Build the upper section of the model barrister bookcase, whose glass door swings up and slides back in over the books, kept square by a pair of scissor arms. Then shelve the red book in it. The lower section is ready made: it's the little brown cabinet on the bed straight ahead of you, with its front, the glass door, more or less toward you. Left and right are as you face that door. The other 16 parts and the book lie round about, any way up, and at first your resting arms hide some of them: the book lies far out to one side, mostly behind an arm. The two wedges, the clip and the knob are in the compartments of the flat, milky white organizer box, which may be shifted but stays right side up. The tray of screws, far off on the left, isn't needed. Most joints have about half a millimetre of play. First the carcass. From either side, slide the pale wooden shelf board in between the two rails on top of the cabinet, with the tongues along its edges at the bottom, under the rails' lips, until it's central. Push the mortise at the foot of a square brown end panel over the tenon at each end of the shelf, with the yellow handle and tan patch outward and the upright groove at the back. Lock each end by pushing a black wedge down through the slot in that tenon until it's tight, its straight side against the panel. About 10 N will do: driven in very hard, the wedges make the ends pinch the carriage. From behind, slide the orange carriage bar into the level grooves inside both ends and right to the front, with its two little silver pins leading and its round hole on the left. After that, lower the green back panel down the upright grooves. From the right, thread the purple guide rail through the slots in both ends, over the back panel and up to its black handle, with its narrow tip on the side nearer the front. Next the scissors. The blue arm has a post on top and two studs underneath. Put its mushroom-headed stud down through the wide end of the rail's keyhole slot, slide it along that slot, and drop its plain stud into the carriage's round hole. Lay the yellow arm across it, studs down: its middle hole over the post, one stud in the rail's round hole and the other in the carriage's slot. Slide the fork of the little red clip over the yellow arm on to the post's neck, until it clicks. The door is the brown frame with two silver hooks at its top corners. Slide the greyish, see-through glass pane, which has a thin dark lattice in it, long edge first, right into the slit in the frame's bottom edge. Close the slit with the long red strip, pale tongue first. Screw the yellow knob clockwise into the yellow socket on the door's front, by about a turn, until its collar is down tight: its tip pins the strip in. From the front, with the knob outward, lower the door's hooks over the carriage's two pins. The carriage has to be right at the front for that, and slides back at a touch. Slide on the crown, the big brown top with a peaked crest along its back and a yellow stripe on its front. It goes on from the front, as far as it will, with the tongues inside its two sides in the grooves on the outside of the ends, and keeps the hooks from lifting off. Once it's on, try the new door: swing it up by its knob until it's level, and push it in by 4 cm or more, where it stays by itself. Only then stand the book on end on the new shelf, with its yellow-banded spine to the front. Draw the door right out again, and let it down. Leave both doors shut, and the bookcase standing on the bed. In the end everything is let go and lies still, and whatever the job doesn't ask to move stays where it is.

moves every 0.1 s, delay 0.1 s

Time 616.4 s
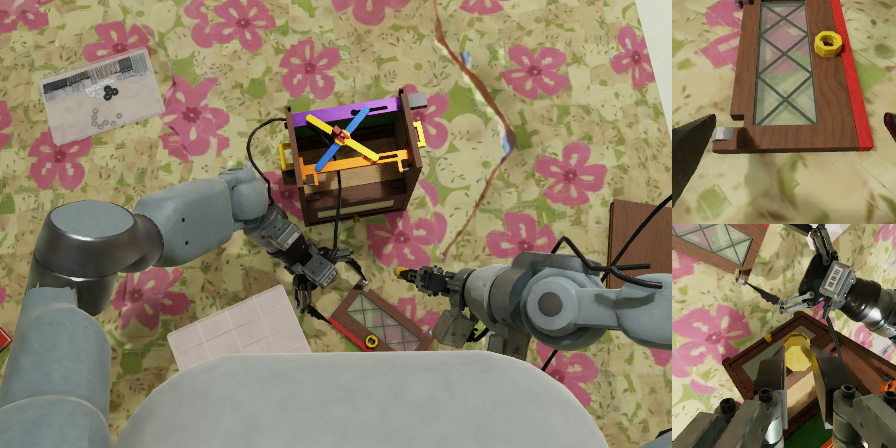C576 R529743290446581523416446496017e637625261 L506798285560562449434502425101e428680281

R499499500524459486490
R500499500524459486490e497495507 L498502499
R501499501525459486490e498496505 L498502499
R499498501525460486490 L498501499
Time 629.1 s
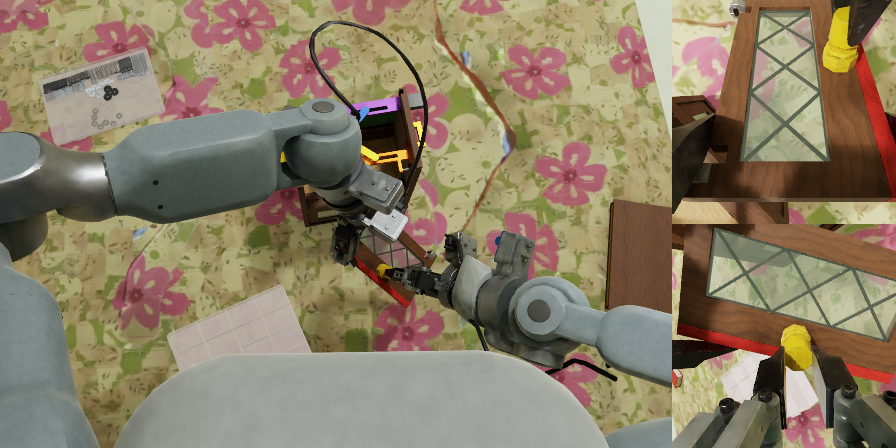C576 R525752293448579533578559480018e638650239 L513752303522595480446495416097e415657292

R501500500476534514500
R501500500476534513500
R500501500476534513500
R500500500487519507500e498509487
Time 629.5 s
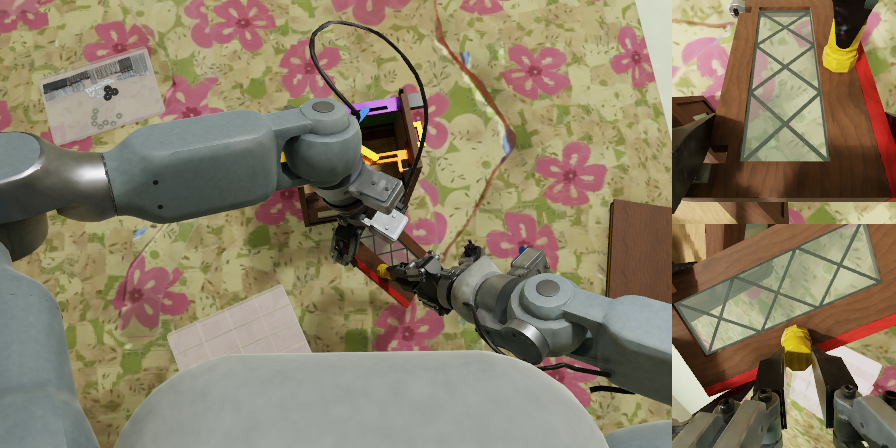C576 R525752293448581529541553426018e638651236 L513752303522595480446495416097e415657292

R500500500498504502500e499506490
hold
hold
hold
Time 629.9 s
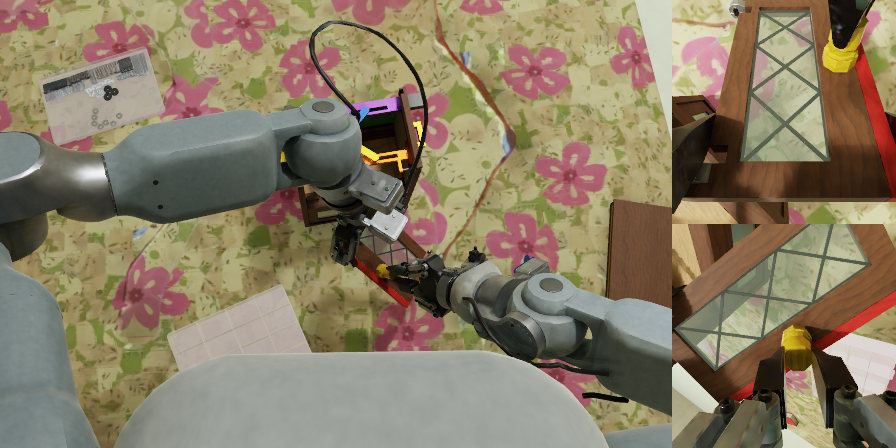C576 R525752293448580529531550419018e637653234 L513752303522595480446495416097e415657292

hold
R501500500500500499514
R501500500500500499509
R500500499499500500505
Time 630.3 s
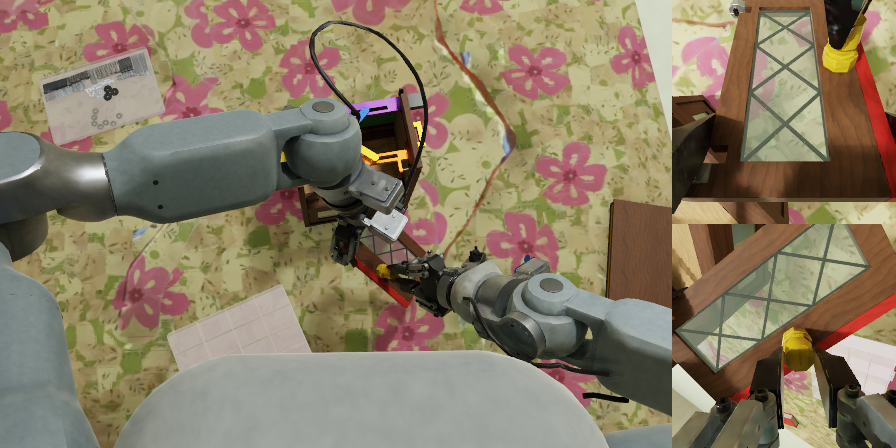C576 R525752293449580530531550419023e638653234 L513752303522596480446495416097e415657292

R499499498
hold
hold
R500500499512482493500
R500500499525465485500
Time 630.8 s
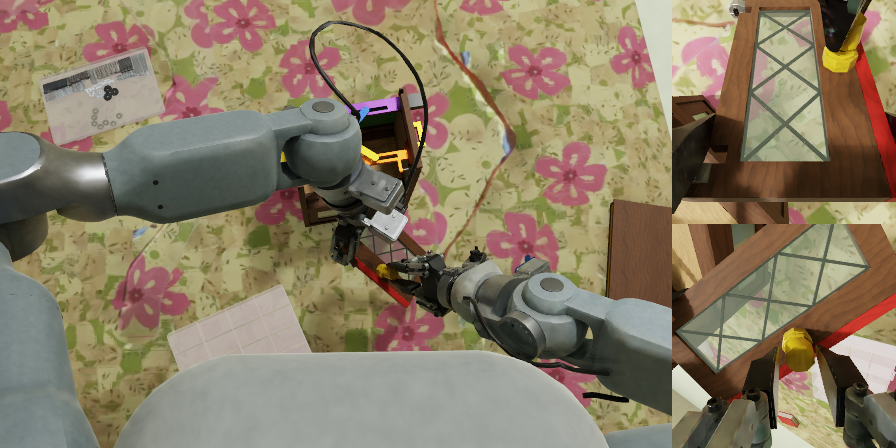C576 R525752294448580530536552423026e638653234 L513752303522595480446495416097e415657292

R500501498528460483500
R500501496527460483500
R501501498527461483500
R501501498527461483500e500499501
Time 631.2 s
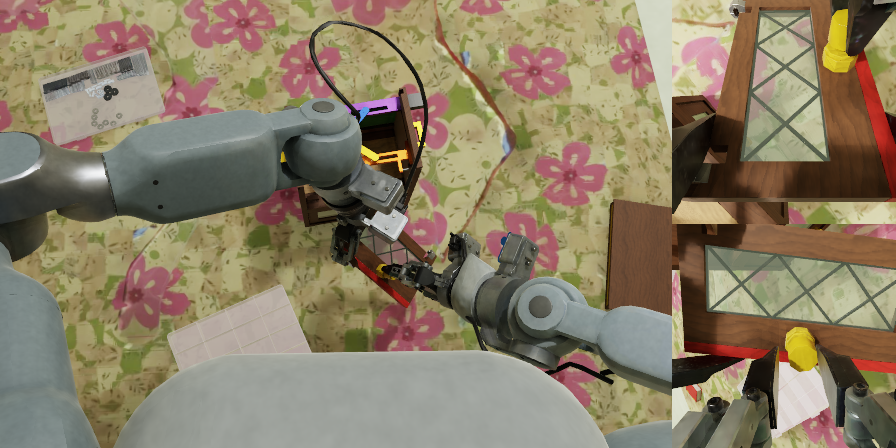C576 R525752294448579534579559483026e638651237 L513752303522595480446495416097e415657292

R500500499528460484500e500500500
R500500499528461484500
R501502498528461483500
R500501498527460484500
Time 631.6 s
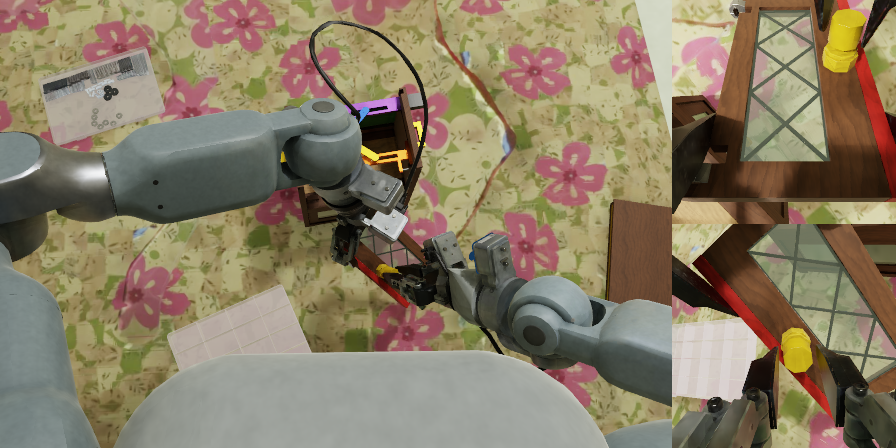C576 R524751294446576536579530554026e638650238 L513752303522595480446495416097e415657292

R500500498527460484500
R502501500528461483500
R500501498528460483500
R500501498528460483500e500498504
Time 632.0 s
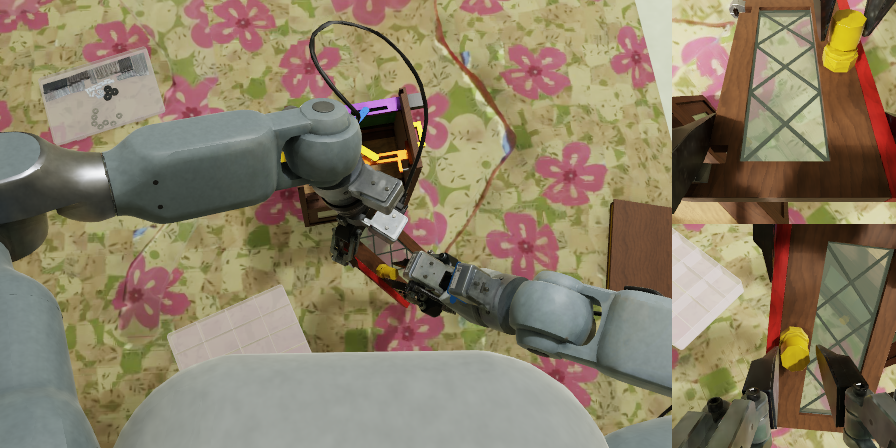C576 R524751294442574535534482592026e638648241 L513752303522595480446495416097e415657292

R500500498527460484500e500498503
R499500498527461484500
R500501499515478491500
R499501497502495498500
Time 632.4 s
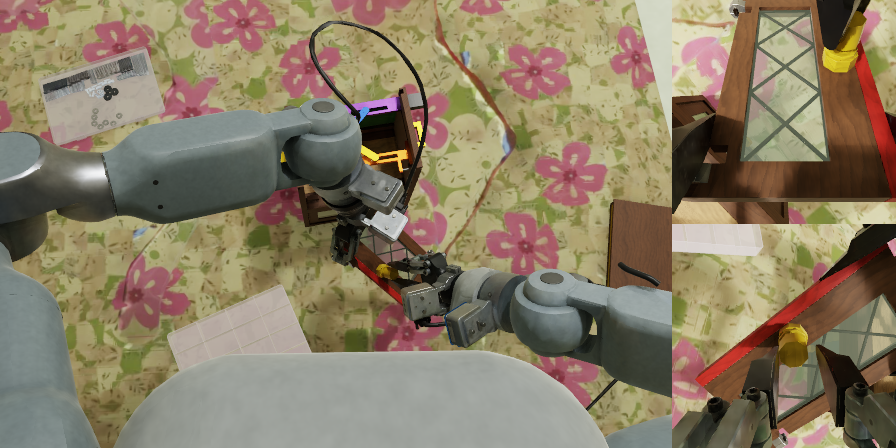C576 R524751293440573532476445580026e638647243 L513752303522595480446495416097e415657292

hold
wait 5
R499499500500500500495
R500499500500500500495
R499499500500499500492
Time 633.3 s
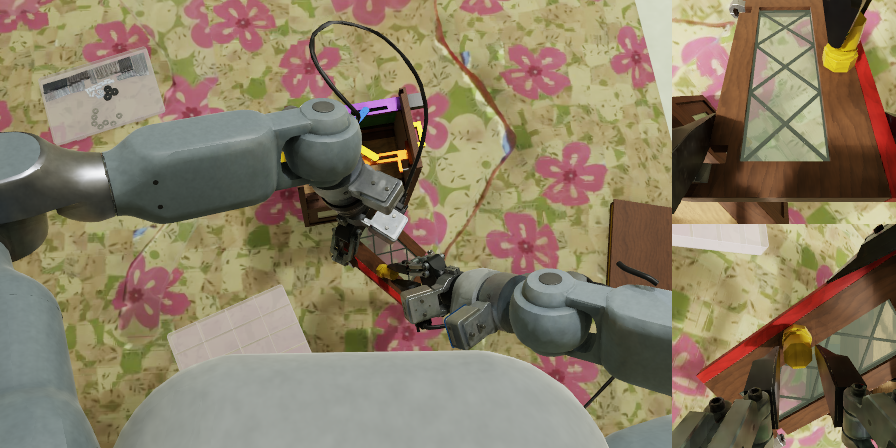C576 R524752293440574531474445579024e638647244 L513752303522595480446495416097e415657292

R500500500500500500492
R500500500501500500492
R500500500501500500492
R500500500500500501495
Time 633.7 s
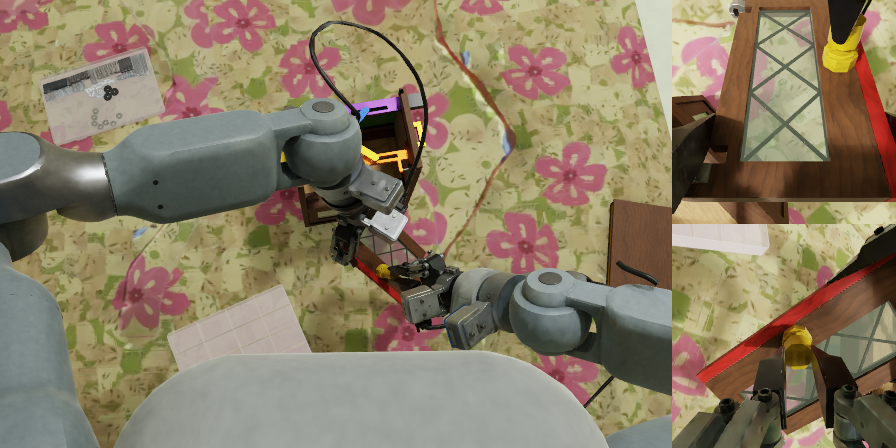C576 R524751293440574531473445579018e638647244 L513752303522595480446495416097e415657292

R500500500500500501495
R500500501490514506506
R500500501481528511500
R500500501478532513500
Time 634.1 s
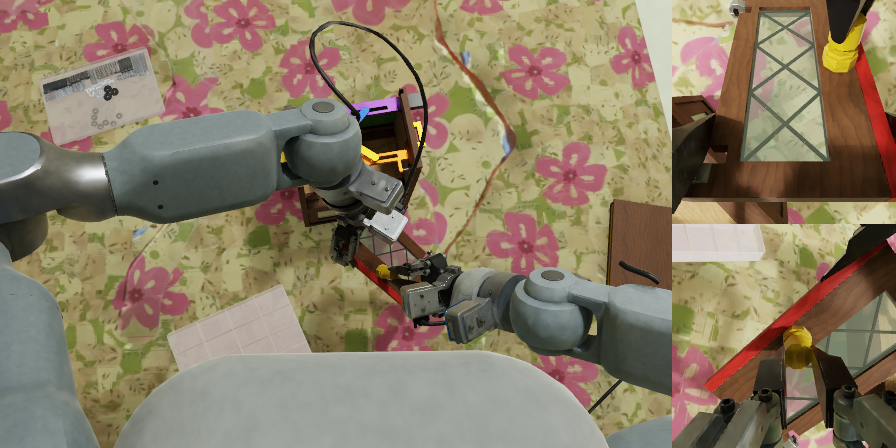C576 R524751292440574531488453587017e638647243 L513752303522595480446494416097e415657292

R500500501478532513500
R500500501478532513500
R500500501478532513500
R500500501478532513500
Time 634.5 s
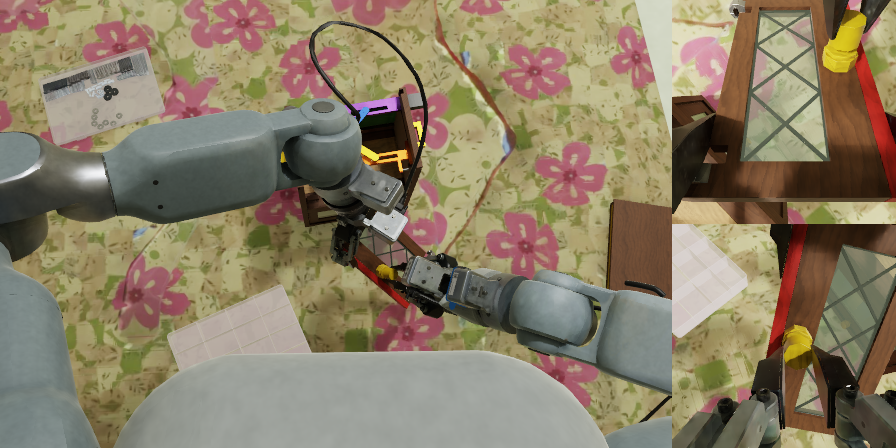C576 R524751293442574534539488591019e638649240 L513752303522595480446494416097e415657292

R501500501478532513506e498509485
R501500501478532513500e498509484
R501501501477533513500
R501501500487518507500
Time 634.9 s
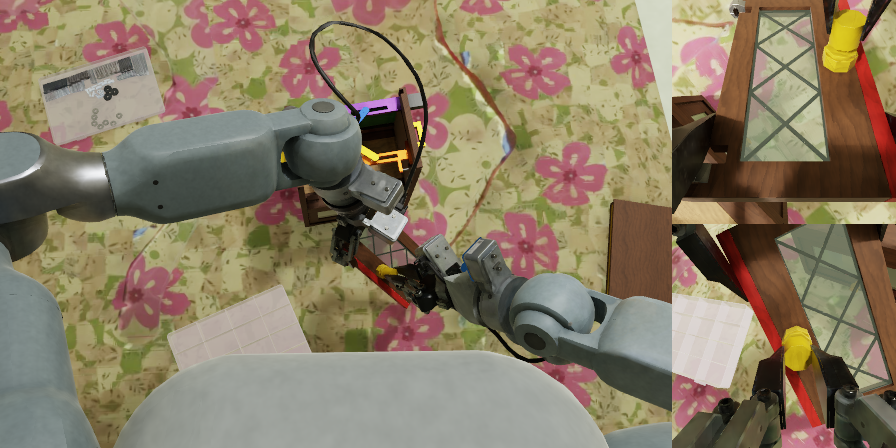C576 R524751293445576535575527560019e638652235 L513752303522595480446494416097e415657292

R501501500498504501500
hold
hold
hold
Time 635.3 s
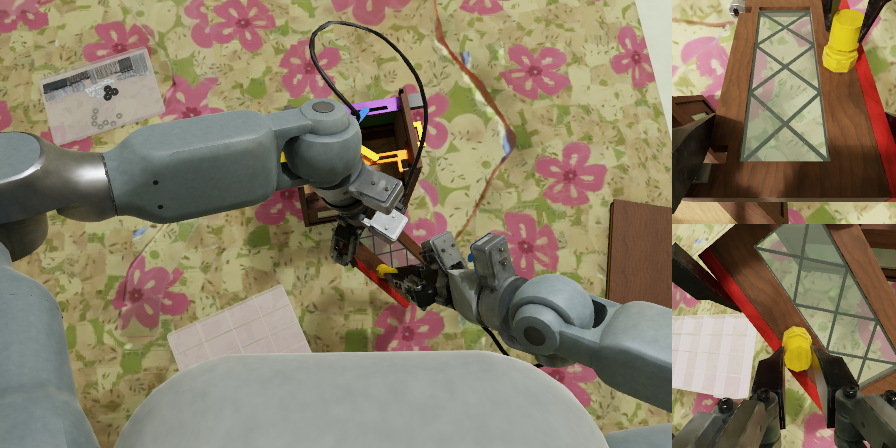C576 R524751294445576535579533551019e638652234 L513752303522595480446495416097e415657292

R500501499500501499514
R500501499500501500512
R500500499499500500508
hold
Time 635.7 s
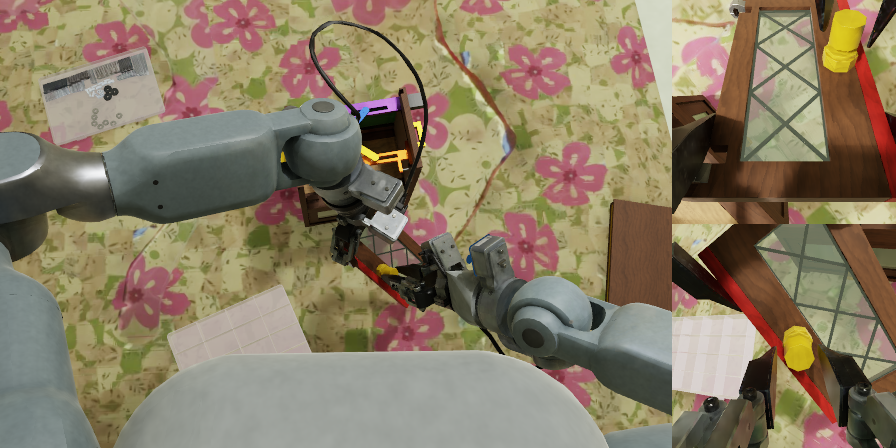C576 R524752293446576536580533550029e638653234 L513752303522595480446495416097e415657292

hold
R501499503
R501499502
R500500502504500502500
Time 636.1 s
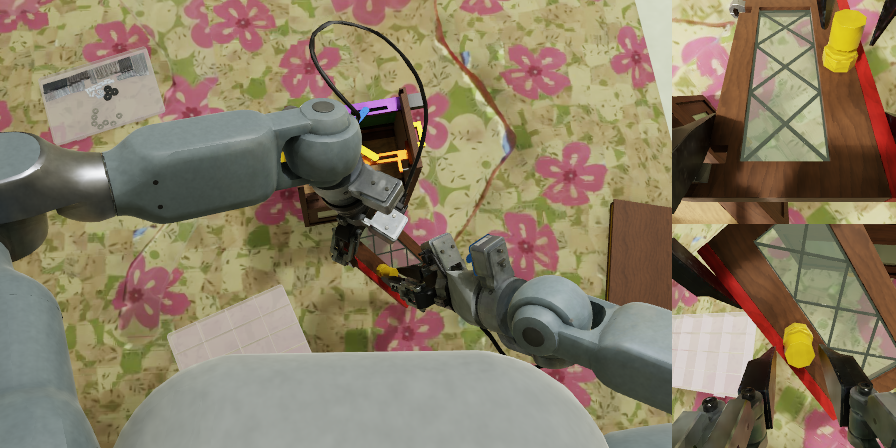C576 R524752293446577535580533550030e638653234 L513752303522595480446495416097e415657292

R500500501508500504500
R503504496510500504500
R504505495511499504500
R503505495512499505500
